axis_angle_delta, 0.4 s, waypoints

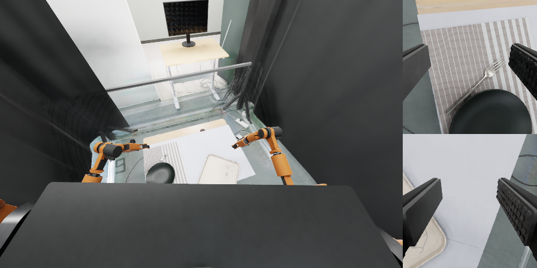R 521 -255 146, 35 14 -93, 62 -78 11, 54. L 466 400 172, 46 -15 -88, 12 -97 22, 72. Base. Camera 56 -1 961, 56 0 -83, 1 -100 1

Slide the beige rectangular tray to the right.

right position: -4.6 8.0 -2.8; rotation: -0.36 0.47 0.81 25.0; gripper: 5.5
left position: -4.5 1.0 0.7; rotation: -0.53 0.82 0.23 14.1
base: 0.0 0.0 0.0
